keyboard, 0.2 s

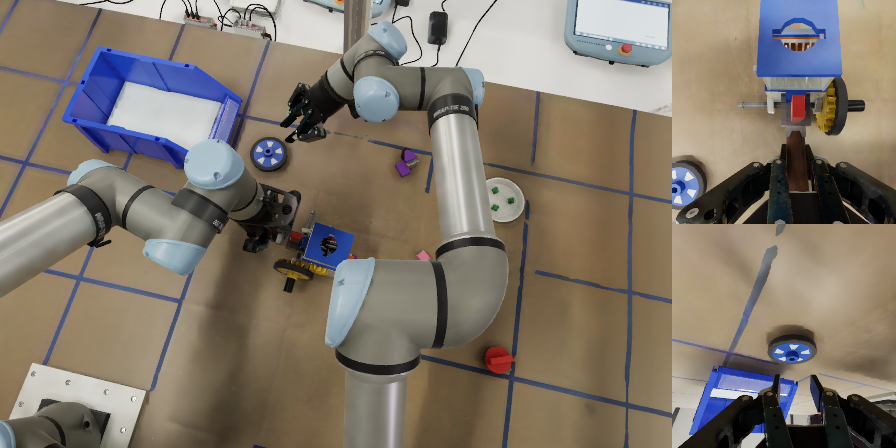R -106 876 503, -67 71 -21, 30 0 -95, 39. L -131 867 260, 15 99 -4, -26 0 -97, 23. Camera 972, 0 95 31, 100 0 0

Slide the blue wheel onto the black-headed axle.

R> a4 f4 s1 L> x22
